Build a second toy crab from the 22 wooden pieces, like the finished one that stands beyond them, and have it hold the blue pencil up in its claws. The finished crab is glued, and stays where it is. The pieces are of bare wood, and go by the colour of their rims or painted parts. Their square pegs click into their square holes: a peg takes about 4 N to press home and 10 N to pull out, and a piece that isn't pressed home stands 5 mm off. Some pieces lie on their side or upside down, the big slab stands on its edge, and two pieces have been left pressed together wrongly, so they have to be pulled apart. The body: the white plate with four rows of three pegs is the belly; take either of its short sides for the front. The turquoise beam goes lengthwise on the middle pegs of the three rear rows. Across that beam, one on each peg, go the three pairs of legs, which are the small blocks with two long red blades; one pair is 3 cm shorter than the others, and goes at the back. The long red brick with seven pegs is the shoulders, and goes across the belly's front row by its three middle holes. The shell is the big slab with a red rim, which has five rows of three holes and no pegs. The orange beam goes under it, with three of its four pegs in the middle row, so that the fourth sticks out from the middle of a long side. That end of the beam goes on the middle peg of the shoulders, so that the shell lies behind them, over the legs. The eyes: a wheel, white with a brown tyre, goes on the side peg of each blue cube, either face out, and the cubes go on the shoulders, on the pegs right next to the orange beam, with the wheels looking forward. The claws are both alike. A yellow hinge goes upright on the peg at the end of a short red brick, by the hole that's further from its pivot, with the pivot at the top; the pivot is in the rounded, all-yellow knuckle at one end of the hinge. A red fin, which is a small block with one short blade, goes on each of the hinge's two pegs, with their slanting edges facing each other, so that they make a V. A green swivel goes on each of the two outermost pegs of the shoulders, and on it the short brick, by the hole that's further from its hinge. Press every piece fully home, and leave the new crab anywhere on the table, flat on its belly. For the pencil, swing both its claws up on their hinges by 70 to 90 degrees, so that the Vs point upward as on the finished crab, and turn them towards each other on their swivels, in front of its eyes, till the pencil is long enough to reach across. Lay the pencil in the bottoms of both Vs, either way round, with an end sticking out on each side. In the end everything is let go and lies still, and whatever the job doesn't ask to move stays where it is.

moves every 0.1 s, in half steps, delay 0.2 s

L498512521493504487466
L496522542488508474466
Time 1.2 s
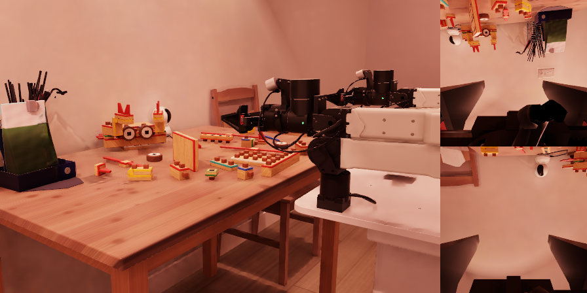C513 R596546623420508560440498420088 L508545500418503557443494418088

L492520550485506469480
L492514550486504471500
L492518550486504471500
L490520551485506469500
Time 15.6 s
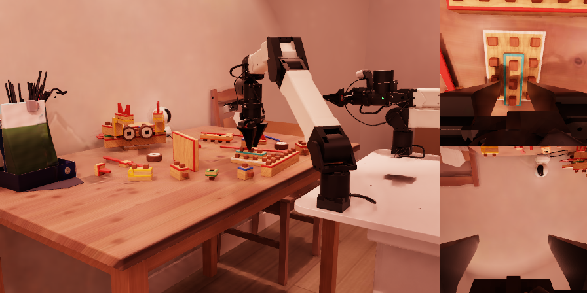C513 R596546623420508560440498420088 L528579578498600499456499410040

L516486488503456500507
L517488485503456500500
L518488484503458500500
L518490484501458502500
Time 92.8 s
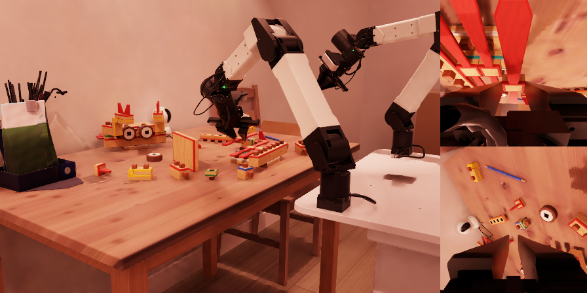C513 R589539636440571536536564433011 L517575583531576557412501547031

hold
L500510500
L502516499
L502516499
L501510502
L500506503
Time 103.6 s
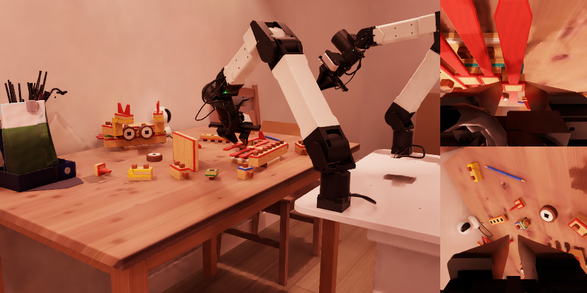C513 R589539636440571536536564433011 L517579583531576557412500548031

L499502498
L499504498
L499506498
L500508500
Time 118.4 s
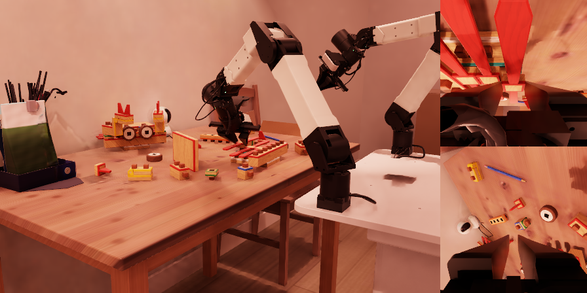C513 R589539636440571536536564433011 L517579584531576557413499549031

L500484497
L500488497
L502488499
L502490499
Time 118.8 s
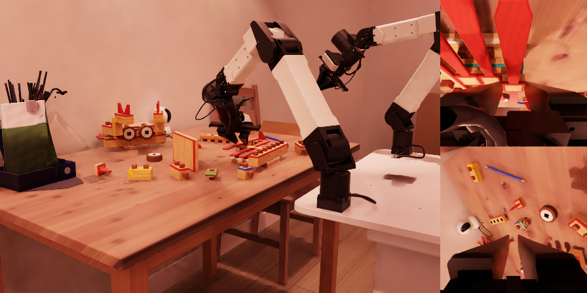C513 R589539636440571536536564433011 L517579584531577556413500549031

L502492499
L502492499
L502494499
L502496499
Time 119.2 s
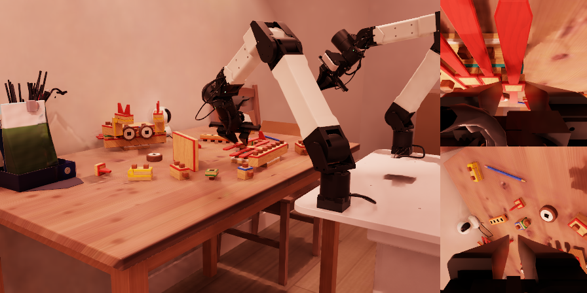C513 R589539636440571536536564433011 L517579584531576556413500549031

L502496499
L499500498
L499502498
L499504498
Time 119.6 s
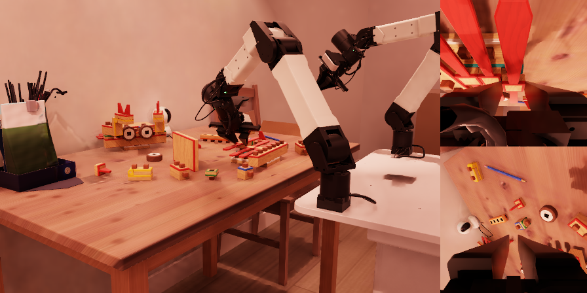C513 R589539636440571536536564433011 L517579584532576557413500549031

L496506498
L496506498
L496506498
L496506498
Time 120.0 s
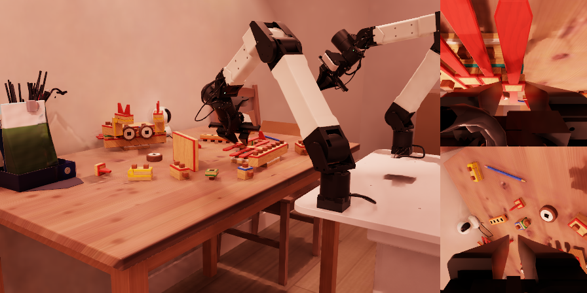C513 R589539636440571536536564433011 L517579584533575558413500549031

L496506498
L496506498
L496506498
L496506498
L496506498
L496506498
L496504498
L496506498
L496506498
L496506498
L498496497
L495486496
L494484499
L495480504
L500482503
L500484503
L501486504506502498490
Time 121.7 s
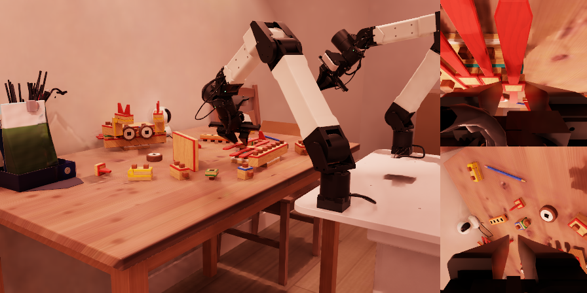C513 R589539636440571536536564433011 L517579583531577555413501549031

L501488504506502498490
L501490504506502498490
L502492503
L502492503
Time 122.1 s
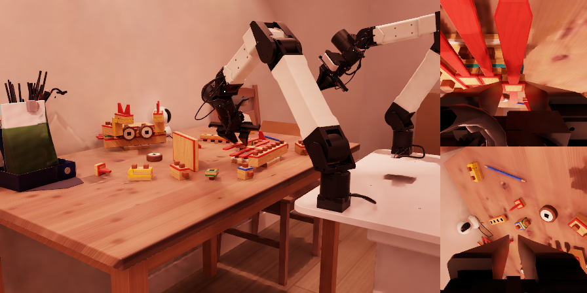C513 R589539636440571536536564433011 L517579583532577556413501549031

L498494501
L497496502
L497498502
L497500502
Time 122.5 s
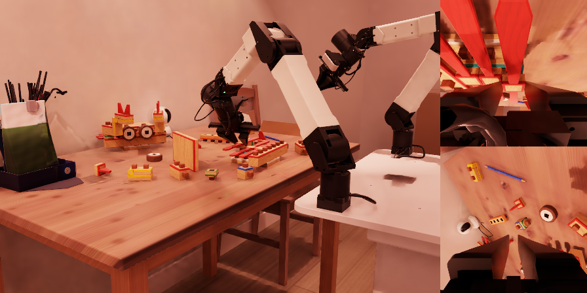C513 R589539636440571536536564433011 L517579583533576556413501549031

L496502501
L497504502
L497506502
L496506501
L496506501
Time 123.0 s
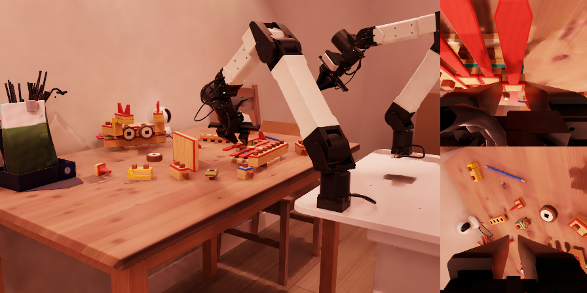C513 R589539636440571536536564433011 L517579583533575557413501549031

L497506502
L496506501
L496506501
L496506501
L496506501
L496506501
L496506501
L496506501
L496506501
L496506501
L496506501
L496496501
L496486501
L499484498
L502480499
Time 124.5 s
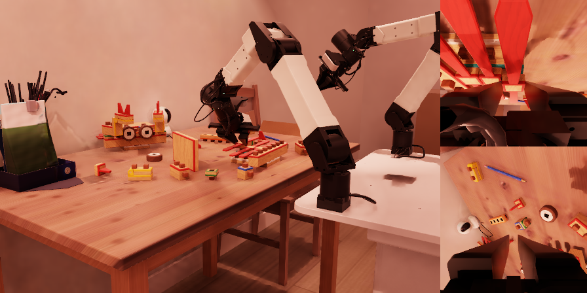C513 R589539636440571536536564433011 L517579583533575557413502549031

L502482499
L502484499
L503486500
L503490500
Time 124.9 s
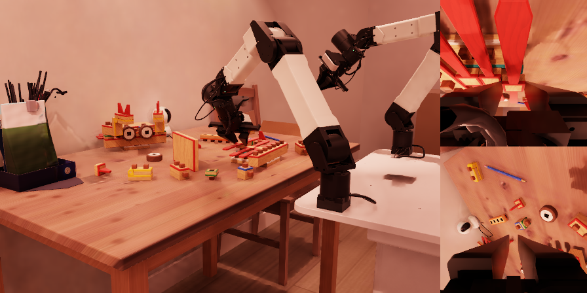C513 R589539636440571536536564433011 L517579583531577556413500549031

L503490500
L504492499
L504492499
L504494499
